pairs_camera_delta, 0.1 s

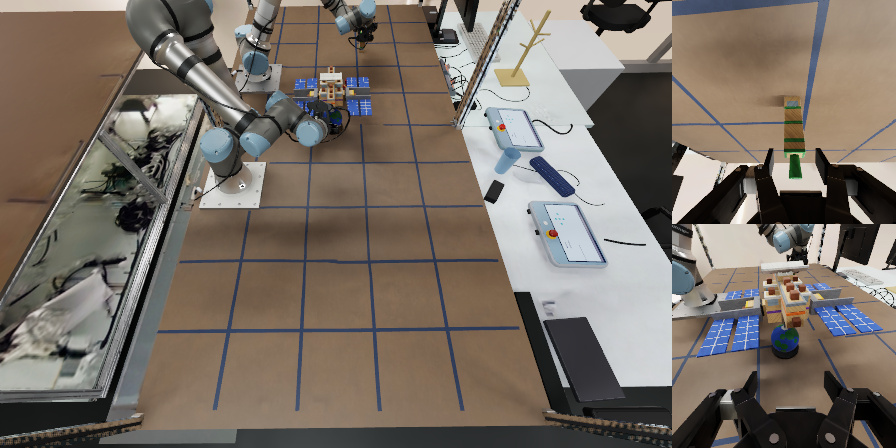R -44 -398 1154, 13 -41 90, 99 14 -8, 86. L 156 -1086 1611, 3 -27 96, -100 -1 2, 55. Camera 991, -1 -49 -87

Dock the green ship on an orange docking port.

R: position x=+0 y=+0 z=+0 rotation rx=+0.0 ry=+0.1 rz=+0.0 grip=+1 | L: position x=+0 y=+0 z=+12 rotation rx=-0.1 ry=-0.2 rz=+0.1 grip=+1
